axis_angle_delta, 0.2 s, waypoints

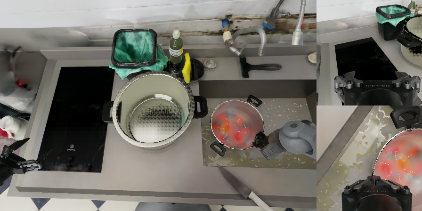R 368 -357 -79, 16 10 -98, 80 57 19, 3. L 302 460 182, 76 -31 -57, -37 -93 0, 102. Camera 150 -1 858, 40 7 -91, 3 -100 -7

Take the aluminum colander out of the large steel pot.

right position: -0.2 0.1 -0.4; rotation: -0.46 0.68 0.57 0.4; gripper: 0.0
